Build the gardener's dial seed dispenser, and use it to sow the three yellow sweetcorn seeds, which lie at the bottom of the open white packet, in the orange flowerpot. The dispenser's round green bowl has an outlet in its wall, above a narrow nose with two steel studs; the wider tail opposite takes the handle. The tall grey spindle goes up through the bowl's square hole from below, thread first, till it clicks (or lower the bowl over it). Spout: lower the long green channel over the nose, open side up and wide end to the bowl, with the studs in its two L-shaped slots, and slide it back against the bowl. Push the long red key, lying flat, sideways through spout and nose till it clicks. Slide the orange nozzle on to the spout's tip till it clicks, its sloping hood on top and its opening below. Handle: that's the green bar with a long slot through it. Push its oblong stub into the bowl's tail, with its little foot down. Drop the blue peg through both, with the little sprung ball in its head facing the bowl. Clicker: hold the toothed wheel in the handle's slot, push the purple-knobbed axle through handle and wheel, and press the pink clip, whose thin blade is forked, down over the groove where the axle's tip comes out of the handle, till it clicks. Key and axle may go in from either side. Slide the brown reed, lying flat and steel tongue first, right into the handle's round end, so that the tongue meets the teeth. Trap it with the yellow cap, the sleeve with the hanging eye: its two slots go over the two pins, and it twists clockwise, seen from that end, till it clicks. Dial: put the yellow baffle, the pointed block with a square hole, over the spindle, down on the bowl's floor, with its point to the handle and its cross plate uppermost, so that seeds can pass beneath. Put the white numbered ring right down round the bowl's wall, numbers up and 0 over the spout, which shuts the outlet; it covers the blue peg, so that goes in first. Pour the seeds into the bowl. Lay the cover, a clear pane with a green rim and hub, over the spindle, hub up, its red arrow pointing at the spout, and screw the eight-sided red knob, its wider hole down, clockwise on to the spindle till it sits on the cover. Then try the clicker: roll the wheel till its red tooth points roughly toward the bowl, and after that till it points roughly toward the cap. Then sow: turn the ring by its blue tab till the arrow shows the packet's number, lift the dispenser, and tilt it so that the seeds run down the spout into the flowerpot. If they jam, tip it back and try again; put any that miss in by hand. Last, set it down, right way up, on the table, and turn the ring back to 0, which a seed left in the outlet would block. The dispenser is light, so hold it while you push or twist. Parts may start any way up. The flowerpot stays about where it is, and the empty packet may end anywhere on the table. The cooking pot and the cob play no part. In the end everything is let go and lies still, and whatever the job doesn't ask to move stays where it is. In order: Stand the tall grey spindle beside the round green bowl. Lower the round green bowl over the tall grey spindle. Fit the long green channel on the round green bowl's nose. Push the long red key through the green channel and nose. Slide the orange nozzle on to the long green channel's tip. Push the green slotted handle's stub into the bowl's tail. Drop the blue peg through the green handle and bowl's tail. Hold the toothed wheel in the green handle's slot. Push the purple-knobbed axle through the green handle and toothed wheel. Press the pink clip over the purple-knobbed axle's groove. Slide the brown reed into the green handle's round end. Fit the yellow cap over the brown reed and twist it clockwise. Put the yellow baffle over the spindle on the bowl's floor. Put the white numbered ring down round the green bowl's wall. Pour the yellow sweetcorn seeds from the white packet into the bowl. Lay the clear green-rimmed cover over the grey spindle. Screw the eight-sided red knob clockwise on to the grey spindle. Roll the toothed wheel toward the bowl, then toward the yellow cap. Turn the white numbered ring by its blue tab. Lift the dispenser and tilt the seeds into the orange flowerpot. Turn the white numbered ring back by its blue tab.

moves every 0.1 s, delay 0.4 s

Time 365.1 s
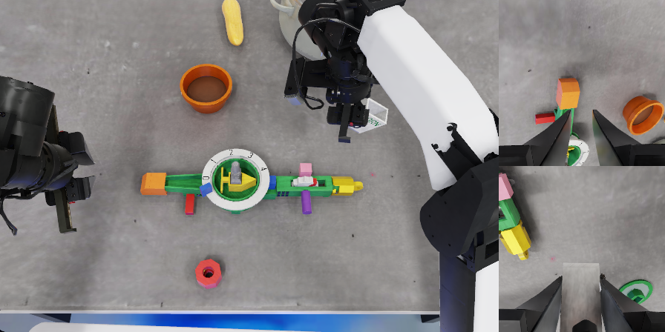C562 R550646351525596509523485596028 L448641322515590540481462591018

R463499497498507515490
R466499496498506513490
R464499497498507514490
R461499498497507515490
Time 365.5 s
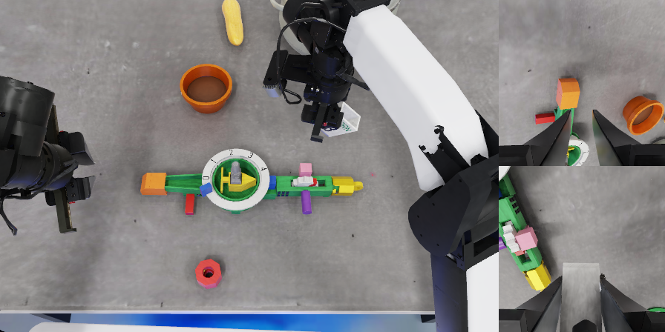C562 R537646350508599507532491594028 L448641322515590540481462591018

R464498498497506514490
R462498497496506513490
R459498497496507514490
R461499495495506513490
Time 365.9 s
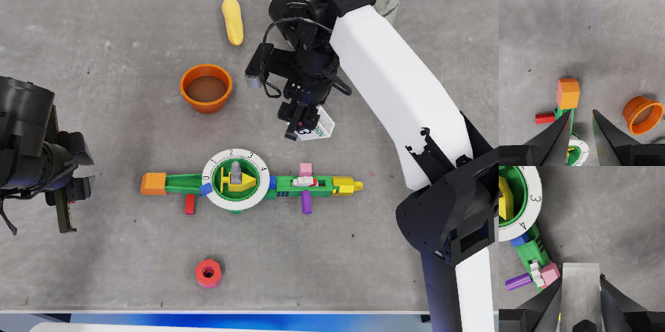C562 R526647348494600503540500592028 L448641322515590540481462591018

R460498496496506514490
R458498498496506515490
R460497498497506514490
R462501498497505514490
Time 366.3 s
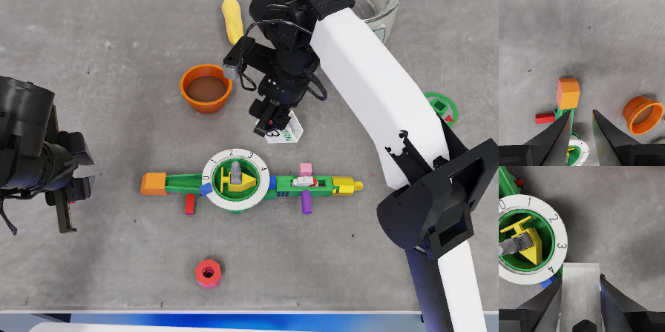C562 R513647347479598498546511588028 L448641322515590540481462591018

R466503499498505513490
R469503500499505512490
R473498501501504511490
R482495502501503509490
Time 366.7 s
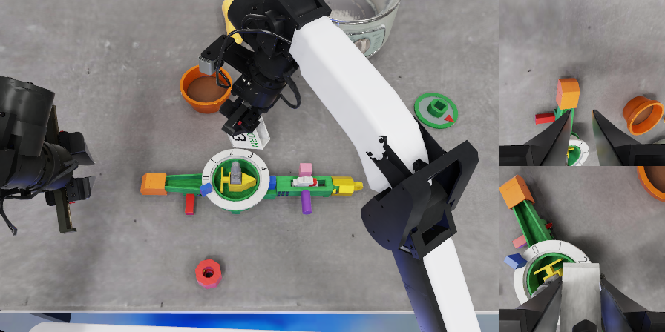C562 R500648345465593495550523584028 L448641322515590540481462591018

R488499503502501506490
R492502503502501505490
R492504503502500504490
R491502503502500504490
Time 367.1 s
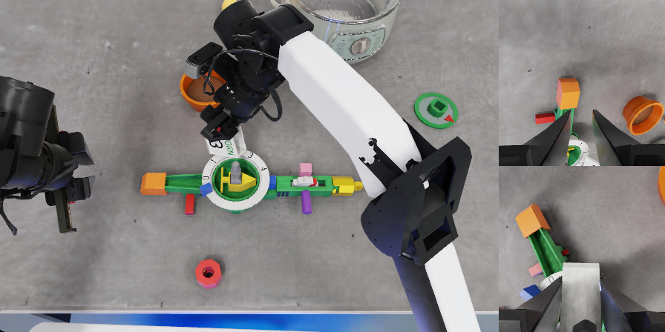C562 R492652344455589494551531580028 L448641322515590540481462591018

R492501502502500504490
R492502501501500504490
R492501502501500504490
R492499502502500504490
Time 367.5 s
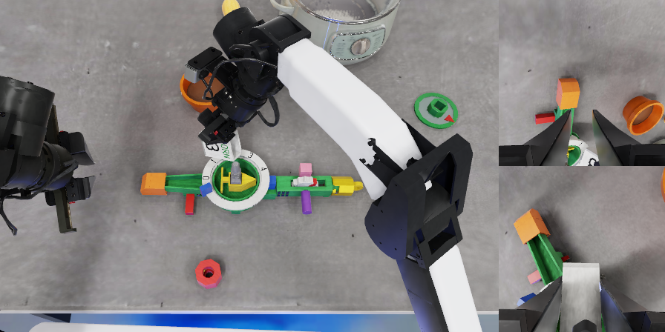C562 R491654344453588495552532579028 L448641322515590540481462591018

R493498502502500503490
R494495502502500503490
R494494502502500503490
R495494502502500503490
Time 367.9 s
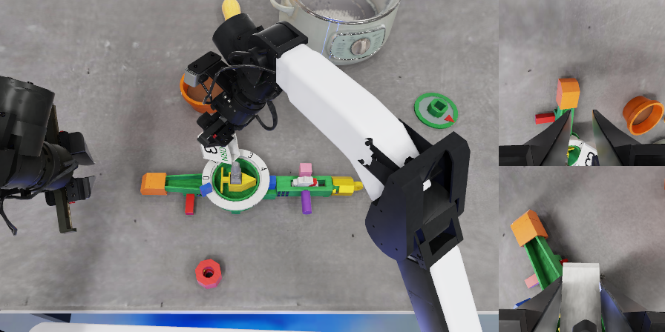C562 R490657344452588494551533579028 L448641322515590540481462591018

R495494502502500503490
R495494502502500503490
R495494502502500503490
R495494502502500503490
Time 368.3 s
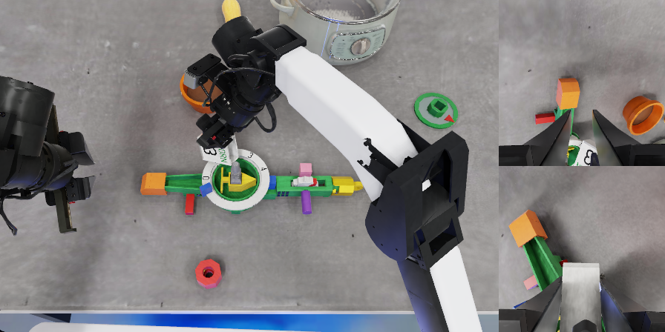C562 R489658344452587494552533579028 L448641322515590540481462591018

R495494502502500503490
R495494502501500503490
R495494502
R495494502
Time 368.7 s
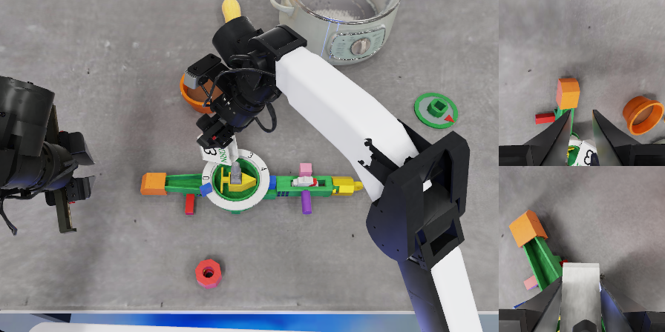C562 R489658344452587495552533579027 L448641322515590540481462591018

R496496502
R496497502
R496497502
R496497502
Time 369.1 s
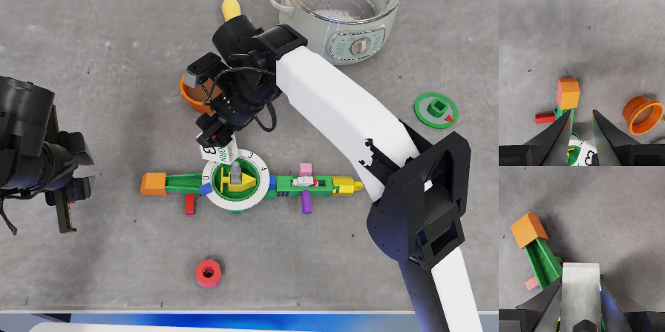C562 R489657344451587495551533579027 L448641322515590540481462591018

R496497502
R496497502
R496497501
R496497501
R496497501
R495497502
R496497502
R496497502
R496497502
R497497502
R497498501501500500490
R497498501
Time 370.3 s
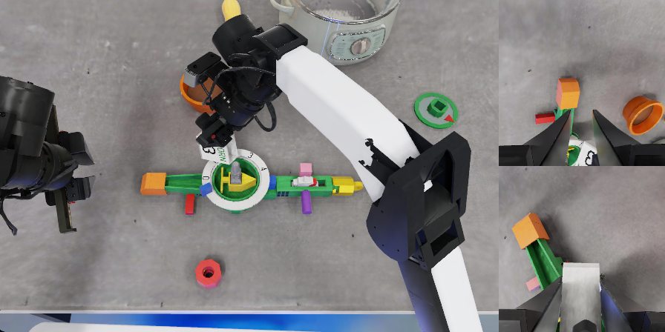C562 R489657344451587495551534579027 L448641322515590540481462591018

R497498501
R498499501
R498500501
R498500501
R498499501
R498499501
